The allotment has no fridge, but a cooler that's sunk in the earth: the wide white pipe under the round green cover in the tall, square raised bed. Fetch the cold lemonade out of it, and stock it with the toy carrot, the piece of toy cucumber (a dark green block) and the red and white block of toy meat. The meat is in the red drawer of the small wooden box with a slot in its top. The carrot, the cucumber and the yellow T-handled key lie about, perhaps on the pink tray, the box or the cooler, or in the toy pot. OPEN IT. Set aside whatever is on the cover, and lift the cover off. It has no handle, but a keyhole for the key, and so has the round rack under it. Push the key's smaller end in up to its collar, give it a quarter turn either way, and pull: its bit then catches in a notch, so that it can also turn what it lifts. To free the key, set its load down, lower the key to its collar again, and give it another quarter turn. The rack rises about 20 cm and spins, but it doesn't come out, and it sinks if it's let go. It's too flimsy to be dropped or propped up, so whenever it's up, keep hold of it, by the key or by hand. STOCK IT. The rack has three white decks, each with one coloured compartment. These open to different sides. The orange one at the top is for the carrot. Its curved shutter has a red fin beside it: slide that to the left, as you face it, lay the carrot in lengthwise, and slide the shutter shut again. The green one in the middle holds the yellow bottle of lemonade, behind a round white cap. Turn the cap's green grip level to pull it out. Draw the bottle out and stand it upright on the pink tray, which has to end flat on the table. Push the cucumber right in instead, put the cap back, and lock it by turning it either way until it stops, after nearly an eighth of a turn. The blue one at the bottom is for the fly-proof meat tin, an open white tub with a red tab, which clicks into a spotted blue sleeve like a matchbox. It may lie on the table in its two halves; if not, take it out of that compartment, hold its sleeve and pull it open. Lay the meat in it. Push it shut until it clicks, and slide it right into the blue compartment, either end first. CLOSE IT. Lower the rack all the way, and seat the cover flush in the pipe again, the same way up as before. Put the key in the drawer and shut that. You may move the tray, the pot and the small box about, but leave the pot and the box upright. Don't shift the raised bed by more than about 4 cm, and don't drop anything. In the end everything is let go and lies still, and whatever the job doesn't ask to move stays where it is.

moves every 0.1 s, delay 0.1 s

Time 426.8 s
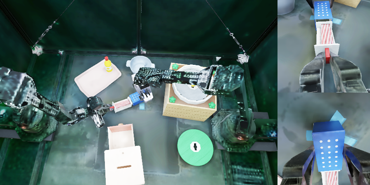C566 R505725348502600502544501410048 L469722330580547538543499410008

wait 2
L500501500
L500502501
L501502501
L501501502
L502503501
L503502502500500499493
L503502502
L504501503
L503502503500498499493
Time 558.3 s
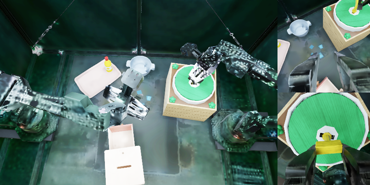C566 R562674345490599508575502566042 L500651319542566562584499445027

R499500499500518499490
R499501500500514499490
R499501500500510499490
R498500500500505499490
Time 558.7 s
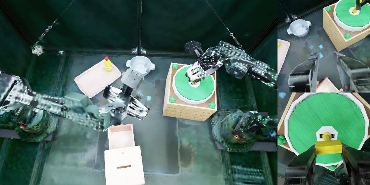C566 R562674345492599510587502548042 L500651319542566562584499445027

hold
hold
hold
hold
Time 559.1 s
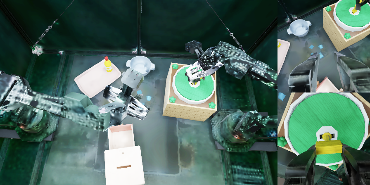C566 R562674345493599510589502546042 L500651319542566562584499445027

hold
hold
hold
hold
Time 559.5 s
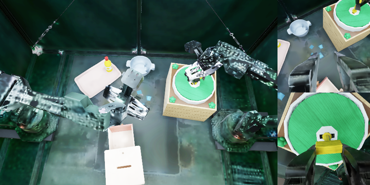C566 R562674345494599510589501546042 L500651319542566562584499445027

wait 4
R500499500
R499498500
R500498500
R500497500
R500496500
R500496500
R501496500
R500496500
R500496501
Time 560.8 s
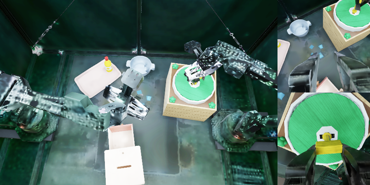C566 R562674345494599509589501546042 L500651319542566562584499445027

R500496501
R500496501
R501497501
R501498501
R501498501
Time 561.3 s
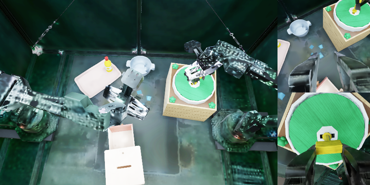C566 R562674345494599509589501546042 L500651319542566562584499445027

R501498501
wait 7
R501499501
hold
R501498501
R501497501
R500497501
R500497501
R501498501
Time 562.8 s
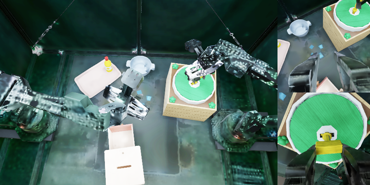C566 R562672345493599510589502546042 L500651319542566562584499445027

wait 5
R500499500
hold
R500498500
R500499500
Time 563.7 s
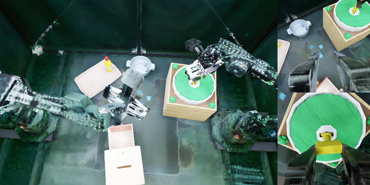C566 R562672345493599510589502546042 L500651319542566562584499445027

R500497500
R500497500
R500497500
R500497500
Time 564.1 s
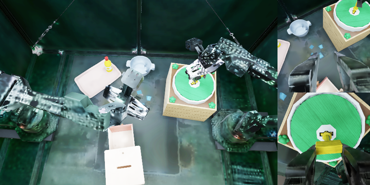C566 R562671345493599510589502546042 L500651319542566562584499445027

R500496500
R499495500
R500492500
R499490499
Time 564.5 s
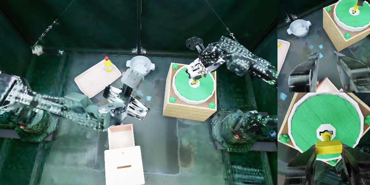C566 R562669345493599510589502546042 L500651319542566562584499445027

R499492500
R500494500
R499497499
hold
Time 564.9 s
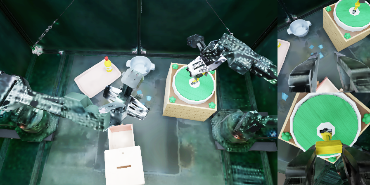C566 R562666345493599510589502546042 L500651319542566562584499445027

hold
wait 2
R495498499498502500490
R492496499497504500490
R485491496493509500490
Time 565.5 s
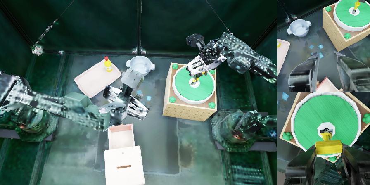C566 R561665345493599509589502545042 L500651319542566562584499445027

R479487494489513500490
R474485492487515500490
R472485492486515500490
R471487491485516500490
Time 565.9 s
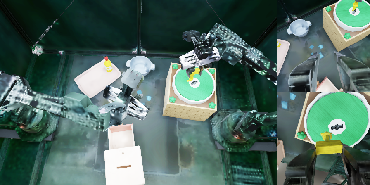C566 R554661344493600497595507529042 L500651319542566562584499445027

R470489491485516500490
R470492491485516500490
R471493492486516501490
R472494491486516501490
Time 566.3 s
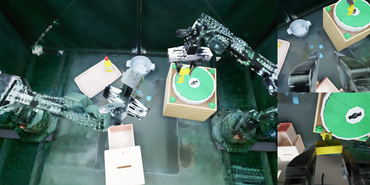C566 R543658342491598481599511507042 L500651319542566562584499445027

R471496491486516501490
R471499491485516500490
R471501492485516501490
R471504492485516501490
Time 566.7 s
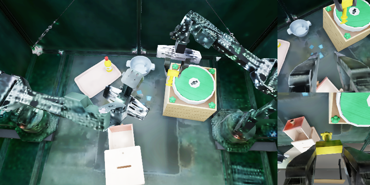C566 R532657339485593467598510485042 L500651319542566562584499445027

R471505493486517501490
R471507493486517501490 L502502503
R472508493486517501490 L503504505498500501500
R482505495490511501490 L503503505
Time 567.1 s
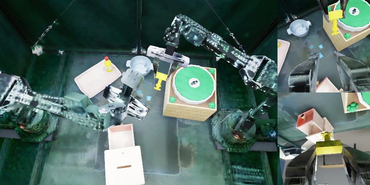C566 R521660337477586455593506464042 L500652319542566562583499445027

R485506495491509501490 L505506510498500502500
R486508495491509501490 L508507513498500502500
R486510495491510500490 L508507514498499502500
R490508495493508499490 L508505514497499502500
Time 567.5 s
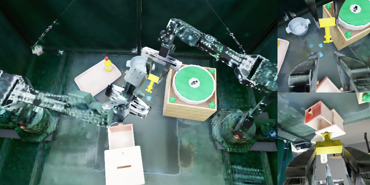C566 R515663336469581450588504452042 L502654321540569560583500445027

R494505496495505499490 L508505513497500501500
R497504496496503500490 L507505511498500501500
R499504496496503500490 L506504510498500501500
R499503496497503499490 L506503509
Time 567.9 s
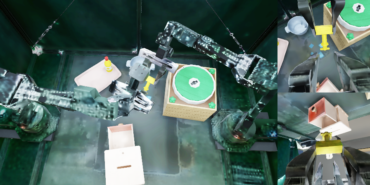C566 R512664336466578448585502447042 L504656324538572558584500445027

R500501497498502499490 L506502508498500501500
R502501496 L505503509
R502499496 L504502508
R502500497 L503501507
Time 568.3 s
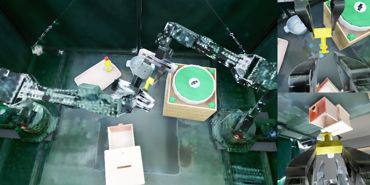C566 R511665336465578448584501445042 L505657326537573557584500445027

R503499497 L503500504
R503499497 L502499504
R502500497 L502499503
R502498498 L501499503
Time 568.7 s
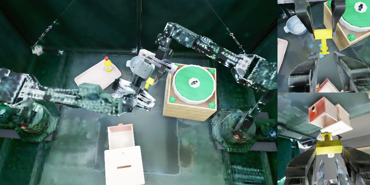C566 R511665336466578447584500445042 L505658326537574557584500445027

R501498498 L501499503
R501497499 L501500502
R501497499
R501497499
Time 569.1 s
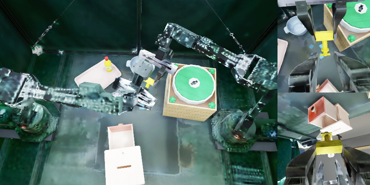C566 R511666336466578447584499445042 L506658327537573557584500445027

hold
hold
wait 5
L501503502500500500494
L502505503500500500494
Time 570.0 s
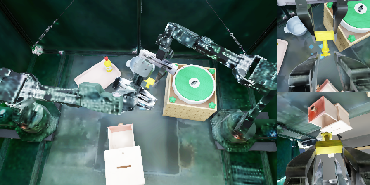C566 R512665336465578447584500445042 L506657327537573557584500445027

L503512506
L504519508
L503521510
L503521510
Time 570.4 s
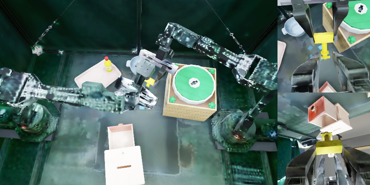C566 R512665336465578447584500445042 L508661329538573556583500444022

L501514507
L502512506
L502511506
L501510505
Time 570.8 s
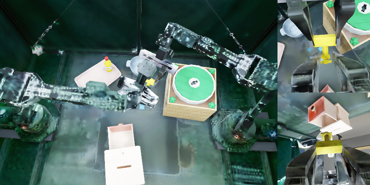C566 R512665336465578447584500445042 L509664331538573556583500444022

L500510505
L500510505
L501510505
L500509505
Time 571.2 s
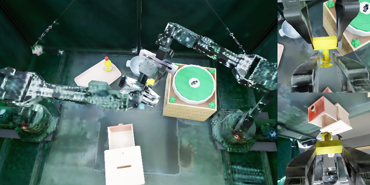C566 R512665336465578447584500445042 L510667333538573556583500444022

L500508504
L499506502
L499504500
L498504501
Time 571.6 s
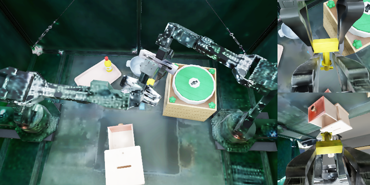C566 R512665336465578447584500445042 L511668334538573556583500444022

L498504500
L498504500
L498502500
L499501500500500500478
L499501500500500500478
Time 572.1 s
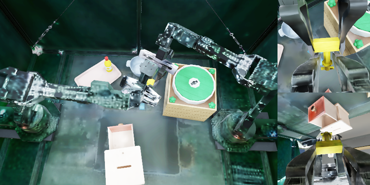C566 R512665335466578447584500445042 L510669334537573557583500445016

L500500500500500499490
L499499500500500499490
L500499499500500500490
L499499498
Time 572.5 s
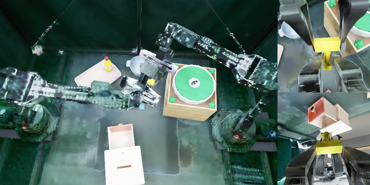C566 R512665336466578447584499445042 L511669334538573557583500445010

hold
L500498498
L500499498
L500498499
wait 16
R500500501500500500518
R500500501500500500518
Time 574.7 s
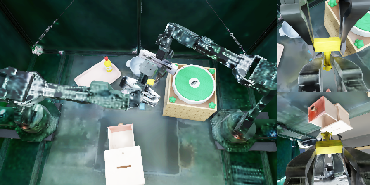C566 R511665335465577447583500445043 L510669334537573557584500445010

R500501500500500500516
hold
hold
hold
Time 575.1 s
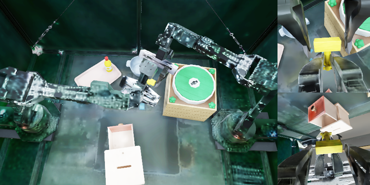C566 R511665335465577447583500445059 L510669334537573557583500445010

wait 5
R502497503
R503494505
R506485511
R508480517
R510477521
R510476521
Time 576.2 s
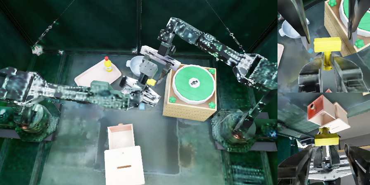C566 R514660338466578447584500446059 L510669334537573557583500445010

R507483518 L499497498
R505489513 L498494496
R502496508 L494490490499500500490
R500500506 L491485485498499499490
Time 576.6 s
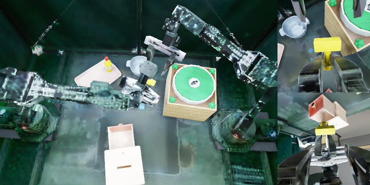C566 R517653342465578447584501446059 L510669333536574557584501445010

R499502504 L487492479494496500490
R499503504 L485499476491492500490
R499503504 L483510474488489501490
R499502504 L482517473486488502490
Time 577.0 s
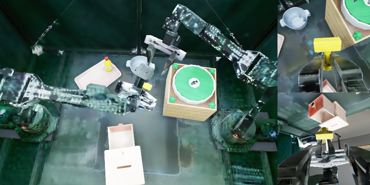C566 R517653342465578447584501446059 L505668327533578554587498451010

R499502504 L481521472484487503490
R500501502 L480524473484486504490
L479527472484486505490
L479528471484487505490
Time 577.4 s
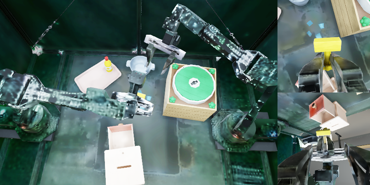C566 R517653343465577447584500445059 L500674318523587543594491467010

L478529471484487505490
L478528471484487505490
L479527471485487504490
L479526471484487504490
